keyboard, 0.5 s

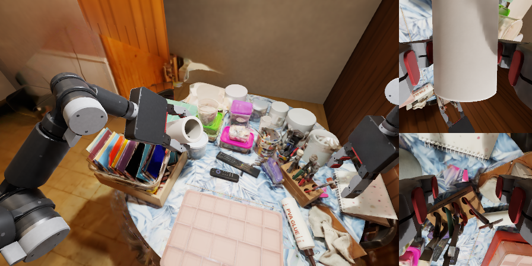R 524 637 375, 1 100 0, -11 1 -99, 106. L -52 512 506, 48 75 45, 10 -56 82, 86. Base. Camera 779, 0 71 70, 100 1 0

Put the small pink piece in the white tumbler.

R> f25 w1 L> f25 w1 x4
